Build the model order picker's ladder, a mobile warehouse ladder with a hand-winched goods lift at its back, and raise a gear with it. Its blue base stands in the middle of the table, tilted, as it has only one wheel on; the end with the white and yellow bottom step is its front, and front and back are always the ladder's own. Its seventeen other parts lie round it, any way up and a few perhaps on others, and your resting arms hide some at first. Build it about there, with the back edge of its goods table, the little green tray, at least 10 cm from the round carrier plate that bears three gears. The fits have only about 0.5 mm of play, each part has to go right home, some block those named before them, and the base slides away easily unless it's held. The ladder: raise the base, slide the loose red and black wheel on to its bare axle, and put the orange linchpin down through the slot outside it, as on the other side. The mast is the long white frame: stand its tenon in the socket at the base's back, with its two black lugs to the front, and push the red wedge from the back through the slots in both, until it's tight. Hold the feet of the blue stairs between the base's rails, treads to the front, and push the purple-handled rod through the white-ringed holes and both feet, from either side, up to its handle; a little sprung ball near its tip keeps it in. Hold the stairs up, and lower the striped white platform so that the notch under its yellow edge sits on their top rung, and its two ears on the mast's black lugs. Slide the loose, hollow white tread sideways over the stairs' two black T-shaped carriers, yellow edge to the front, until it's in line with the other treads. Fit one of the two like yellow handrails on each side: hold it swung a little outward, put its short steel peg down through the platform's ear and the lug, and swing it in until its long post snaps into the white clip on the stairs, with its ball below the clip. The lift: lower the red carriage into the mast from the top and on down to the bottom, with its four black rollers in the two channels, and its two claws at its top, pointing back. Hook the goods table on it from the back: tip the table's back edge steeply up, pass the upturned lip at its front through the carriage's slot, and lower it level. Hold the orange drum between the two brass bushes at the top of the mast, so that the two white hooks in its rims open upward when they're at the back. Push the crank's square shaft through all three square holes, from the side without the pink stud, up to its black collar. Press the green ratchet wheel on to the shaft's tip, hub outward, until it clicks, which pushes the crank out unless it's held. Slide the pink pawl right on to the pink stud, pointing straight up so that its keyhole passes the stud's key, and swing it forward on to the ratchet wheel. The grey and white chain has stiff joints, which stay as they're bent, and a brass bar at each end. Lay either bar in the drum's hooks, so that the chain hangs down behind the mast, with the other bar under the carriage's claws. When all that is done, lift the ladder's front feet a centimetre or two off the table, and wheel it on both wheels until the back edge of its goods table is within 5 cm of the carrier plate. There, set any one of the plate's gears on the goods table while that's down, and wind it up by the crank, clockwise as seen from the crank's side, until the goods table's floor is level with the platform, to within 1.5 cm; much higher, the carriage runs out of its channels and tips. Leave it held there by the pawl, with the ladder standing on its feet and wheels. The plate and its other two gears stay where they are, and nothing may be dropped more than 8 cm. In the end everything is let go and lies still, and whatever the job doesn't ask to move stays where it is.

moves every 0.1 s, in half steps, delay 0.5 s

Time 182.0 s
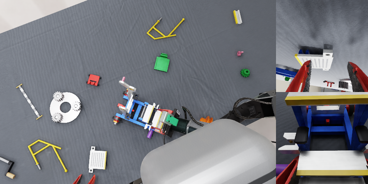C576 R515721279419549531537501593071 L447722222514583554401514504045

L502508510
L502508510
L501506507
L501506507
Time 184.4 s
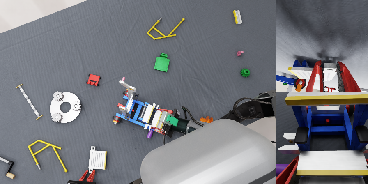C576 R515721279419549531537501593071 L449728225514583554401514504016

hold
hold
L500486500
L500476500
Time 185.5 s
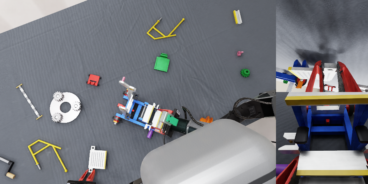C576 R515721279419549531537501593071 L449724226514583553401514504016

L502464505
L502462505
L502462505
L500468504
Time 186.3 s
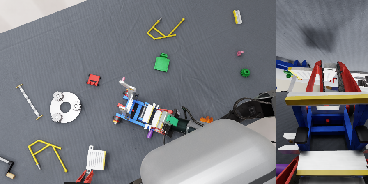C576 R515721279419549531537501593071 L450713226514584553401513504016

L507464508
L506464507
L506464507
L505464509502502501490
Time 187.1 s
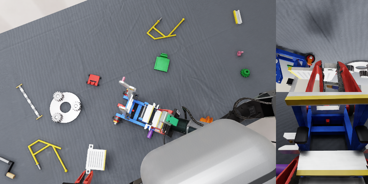C576 R515721279419549531537501593071 L452702227514584553401513505016

L508464510
L510464511
L510464511
L509464513
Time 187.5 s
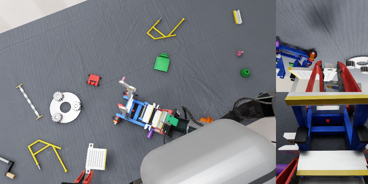C576 R515721279419549531537501593071 L454696229514584552401513506016

L511464514505504502490
L511464514505504502490
L516464514504504500490
L515464516504504500490
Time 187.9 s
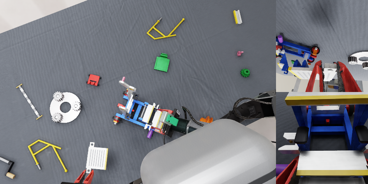C576 R515721279419549531537501593071 L455691229514584552401513506016

L515464516506504501490
L515464516505504502490
L516466514
L517464516506504501490
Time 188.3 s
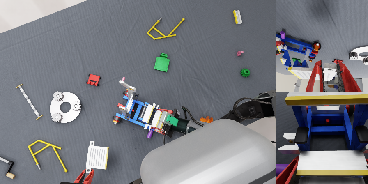C576 R515721279419549531537501593071 L457685231513585552401512507016

L511476514506504501490
L509476513
L513476510502504501490
L518468515504506502490
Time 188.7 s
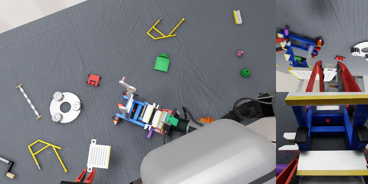C576 R515721279419549531537501593071 L459680232513585551401511508016

L518468517504504500490
L518466517506506501490
L518468515505506502490
L518468515504504502490
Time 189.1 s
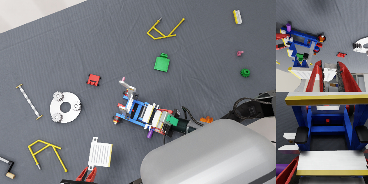C576 R515721279419549531537501593071 L461676234514584552401511509016

L517468516504506502490
L518470517505506502490
L518470517505504502490
L521472516503506503490
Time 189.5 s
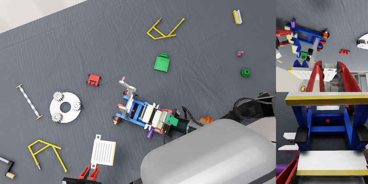C576 R515721279419549531537501593071 L464671236514584552401511510016

L520474518503508503490
L522474519503508503490
L523474517504504502490
L522472519504506502490
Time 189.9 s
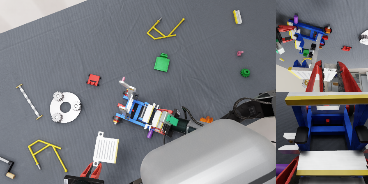C576 R515721279419549531537501593071 L467666238515584552401510511016

L521474516504506502490
L519476520504504502490
L523480522504506502490
L526482521502506501490
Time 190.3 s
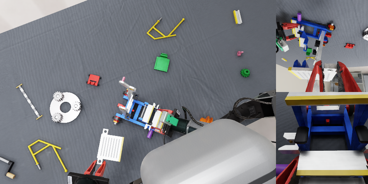C576 R515721279419549531537501593071 L470662240515584552401509513016

L527482519502506501490
L526482521501506503490
L526482521501506503490
L523484517
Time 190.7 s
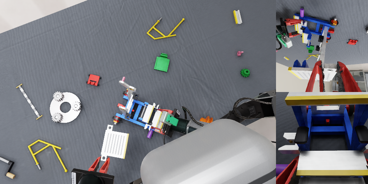C576 R515721279419549531537501593071 L474658243515584552402508516016

L522490519502504501490
L523494522502504501490
L527496523502506501490
L528500521
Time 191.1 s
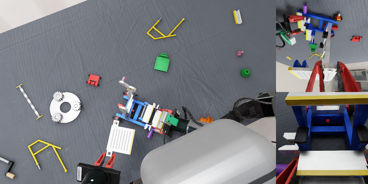C576 R515721279419549531537501593071 L478655246516584552402507519016

L528500521501504503490
L524500515
L524506515500506500490
L522510519
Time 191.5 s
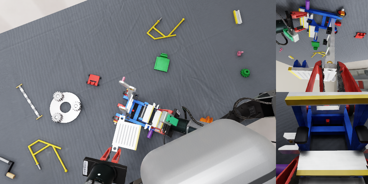C576 R515721279419549531537501593071 L482654250516584552402505521016

L521514521500504500490
L524516520
L524516520498506499490
L521514516
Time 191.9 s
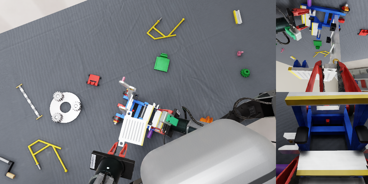C576 R515721279419549531537501593071 L487654253516584552403503524016

L517518516498502499490
L515522516500502500490
L518526515500504500490
L518526515
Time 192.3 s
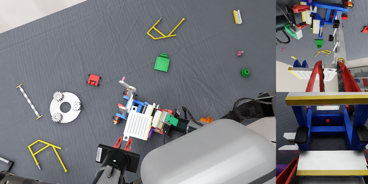C576 R515721279419549531537501593071 L490656257517584552403503526016

L518526515498504499490
L517526516
L516526514498502499490
L511528514
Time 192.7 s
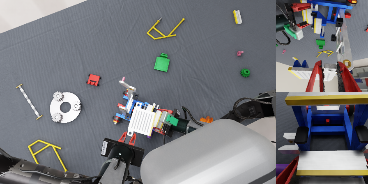C576 R515721279419549531537501593071 L492660261516583553404501527016

L510530511498504499490
L508532512
L506532511
L506532511498502499490
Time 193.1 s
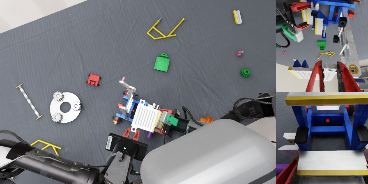C576 R515721279419549531537501593071 L494664264516584553404501529016

L506532511
L508532512
L506530511
L502530510498502499490
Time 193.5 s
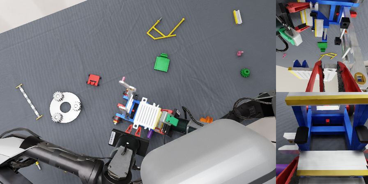C576 R515721279419549531537501593071 L495669267517584552405500531016

L498530510
L495532511
L493532510
L491532509
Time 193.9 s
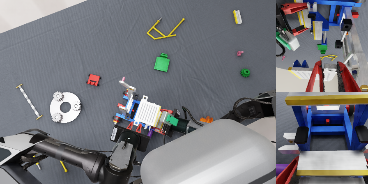C576 R515721279419549531537501593071 L496674269517584552405499532016

L492528507
L492526507498500499490
L494524508
L495518506
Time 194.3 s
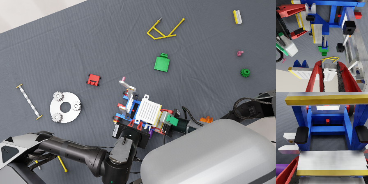C576 R515721279419549531537501593071 L496679272518584552406499534016

L494516504
L494514504
L491514505
L491514505
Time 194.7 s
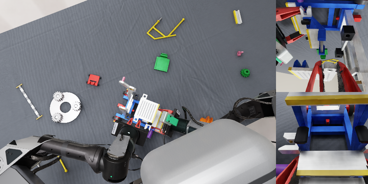C576 R515721279419549531537501593071 L495684273517584551406498535016

L491512505
L492512503
L494510504
L495510502
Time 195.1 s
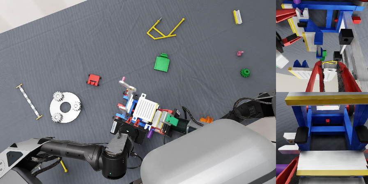C576 R515721279419549531537501593071 L494686274518584551406499535016

L495508502
L495508502
L497506503
L497506503
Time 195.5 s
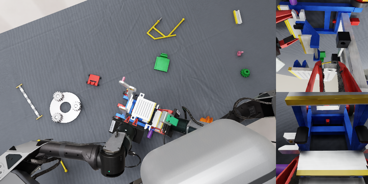C576 R515721279419549531537501593071 L492688275517584551406499534016

L497506503
L497506503
L497506501
L497504501
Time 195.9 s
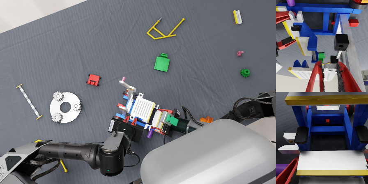C576 R515721279419549531537501593071 L492690275517584551406499534016

L497506503
L497506503
L497506503
L497506501
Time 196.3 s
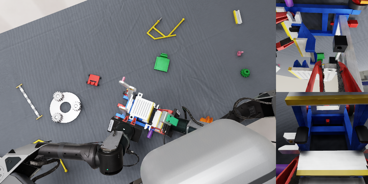C576 R515721279419549531537501593071 L491690276517584551406499534016

L497504503
L497504501
hold
hold
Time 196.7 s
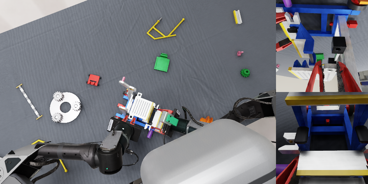C576 R515721279419549531537501593071 L491691276517584551406499534016

hold
hold
hold
hold
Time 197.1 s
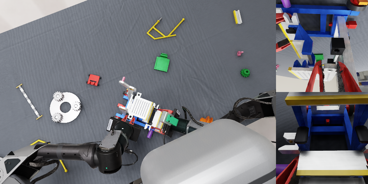C576 R515721279419549531537501593071 L490692276517584551406499534016

hold
hold
L497502501
L495502502
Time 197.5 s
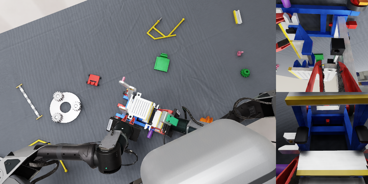C576 R515721279419549531537501593071 L490692276518584551406499534016

L492504503
L492504503
R501500503 L493502501
L494502499
L494502499500502500490
L496502500
L496502500
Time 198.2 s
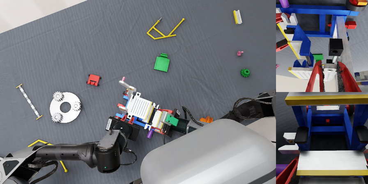C576 R515721279419549531537501593071 L489692277518584551406499534016

L497504501
L500506500
L500506500
L500506500
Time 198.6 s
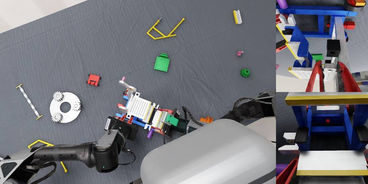C576 R515721279419549531536501593071 L488693277519584551406499535016

L498504499
R501500503 L498506499
L498506499
L500504500
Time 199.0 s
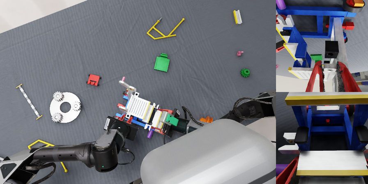C576 R515721279419549531536501593071 L488694277519584551406499535016

hold
hold
hold
hold
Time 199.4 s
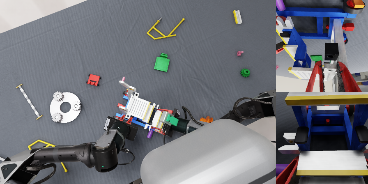C576 R515721279419549531536502593071 L488694277519584551406499535016

L499504502
L499506502
L499506502
L497506501
L500506500
L500504500
L500504500
L500504500
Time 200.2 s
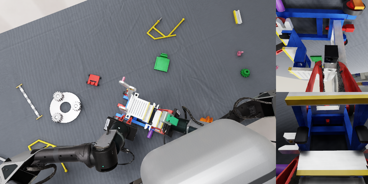C576 R515721279419549531536502593071 L487696277518584551406500535016

L500504500
L500504500
L502504501
L502504501
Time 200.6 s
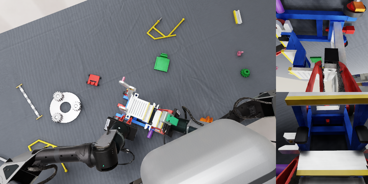C576 R515721279419549531536502593071 L487697277519584551406500535016

L499504502
L499504502
L500504500
L498504499
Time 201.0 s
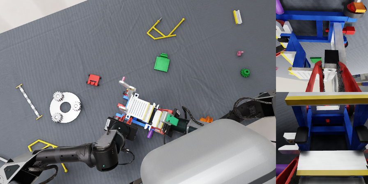C576 R515721279419549531537502593071 L487697277519584551406499535016

L497504501
L497504501
L500504500
L500504500
L500504500
L497504501
L497504501
L497504501
L498504499
L497504501
R500500500500500500514 L497504501500498500514
R500500500500500500507 L500504500500498500507
R500500500500500500505 L498504499
L501502494
R507494499 L498490490
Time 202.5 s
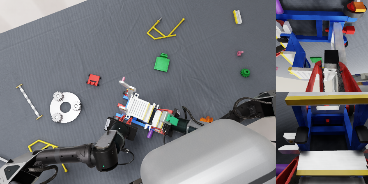C576 R515721279419549531537502593071 L487697277519584551406499535016

R515490496 L497480488
R518490495 L497474488
R518494495 L495474491
R512496497 L494482495
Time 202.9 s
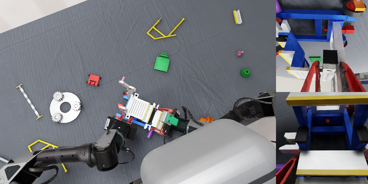C576 R515721279419549531536502593079 L487698277518584552406499535023

R512494497 L494490499
R512490497 L497494501
R512488497 L498496499
R512490497 L500496500
